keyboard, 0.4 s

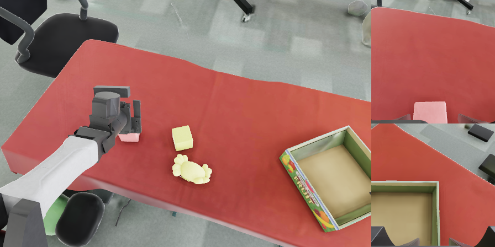R 527 655 131, 59 76 28, 37 5 -93, 46. L -191 672 402, 5 62 78, 100 -2 -5, 74. Camera 770, 0 86 51, 100 0 0

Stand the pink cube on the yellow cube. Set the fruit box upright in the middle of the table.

-
